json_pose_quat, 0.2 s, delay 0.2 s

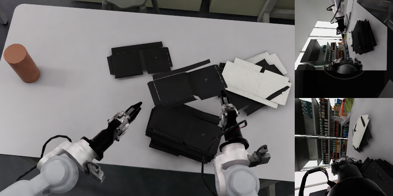R 567 -226 147, 95 20 -24, -23 -10 -97, 0. L 477 18 165, 81 -56 -16, -14 8 -99, 35. Camera 141 -54 1117, 36 5 -93, 14 -99 0
{"right": {"position": [0.567, -0.226, 0.147], "rotation": [0.468, -0.626, 0.479, -0.400], "gripper": 0.000}, "left": {"position": [0.477, 0.018, 0.165], "rotation": [0.299, -0.357, 0.673, -0.575], "gripper": 0.035}}

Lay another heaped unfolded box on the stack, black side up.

{"right": {"position": [0.561, -0.208, 0.151], "rotation": [0.470, -0.625, 0.479, -0.398]}, "left": {"position": [0.484, 0.030, 0.156], "rotation": [0.309, -0.357, 0.672, -0.571]}}
